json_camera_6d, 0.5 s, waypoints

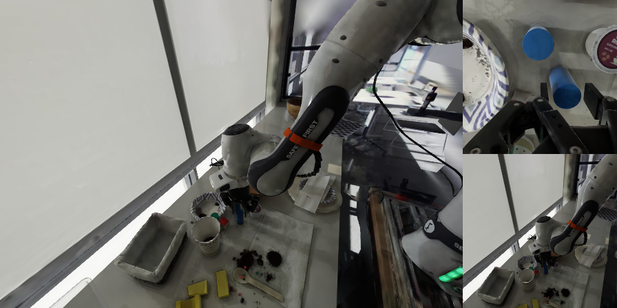R 32 220 607, 6 83 55, 93 15 -32, 44. Camera 579, -6 -83 -56
{"arm": {"position": [0.032, 0.220, 0.607], "rotation": [0.354, -0.535, 0.768, 0.934, 0.152, -0.324], "gripper": 0.044}}

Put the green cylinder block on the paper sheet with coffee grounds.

{"arm": {"position": [0.024, 0.199, 0.589], "rotation": [0.354, -0.535, 0.767, 0.933, 0.151, -0.325], "gripper": 0.069}}
